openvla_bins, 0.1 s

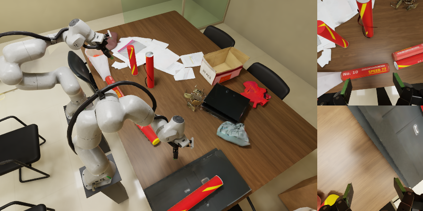R 113 337 1249, 0 75 66, -4 66 -75, 88. L -362 -382 1347, 42 33 85, 47 72 -51, 88. Camera 1363, 0 -59 -81

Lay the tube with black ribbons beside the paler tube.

137 144 114 132 121 119 254 128 128 128 128 128 128 255
